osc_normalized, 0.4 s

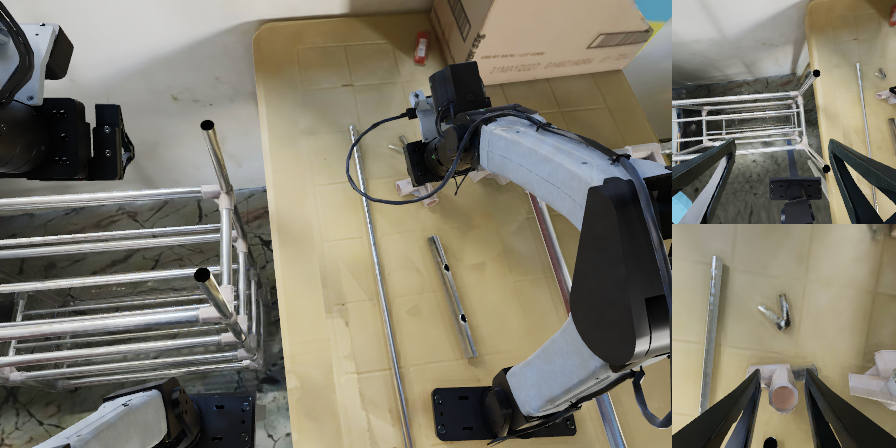R 389 -154 53, 36 8 -93, 24 -97 1, 47. L 268 272 309, 44 0 -90, -1 -100 -1, 98. Camera 22 23 686, 38 -3 -92, -4 -100 2

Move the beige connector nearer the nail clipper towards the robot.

[-0.004, -0.002, -0.002, -0.001, -0.001, -0.007, 0.31, 0.000, 0.000, 0.000, 0.000, 0.000, 0.000, -1.00]
